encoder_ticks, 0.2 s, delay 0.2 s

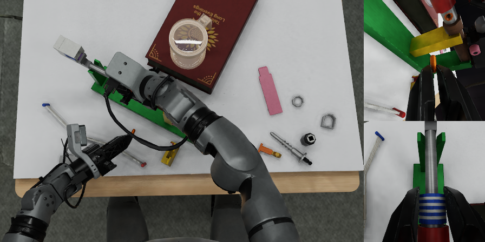R joints -72 2 59 60 46 28 18, 371 106 117, 36 63 -69, 86 -50 0, 25. L joints -1 48 -23 4 -87 26 -26, 252 98 95, 58 -76 -29, -18 -46 87, 5. Camera 125 -11 952, 18 -1 -98, -4 -100 0
1234,2070,2717,2732,2573,2368,2251,25,2037,2591,1785,2094,1064,2343,1755,5

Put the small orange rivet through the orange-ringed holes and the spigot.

1234,2070,2717,2732,2573,2368,2251,0,1875,2511,1749,2339,989,2481,1615,0
